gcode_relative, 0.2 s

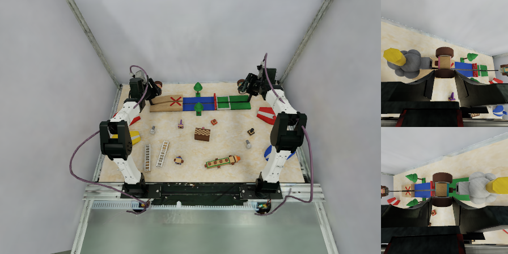R 544 -261 172, 75 31 -58, -2 -87 -49, 51. L 537 249 177, 87 -23 -44, 1 -87 49, 51. Camera -156 12 972, 49 4 -87, 1 -100 -4

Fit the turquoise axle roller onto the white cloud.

T1 G91 G1 X-0.2 Y-0.1 Z-0.4 A-0.2 B0.2 C0.0 S10.0
T2 G91 G1 X0.0 Y0.0 Z0.0 A0.0 B0.0 C0.0 S10.1
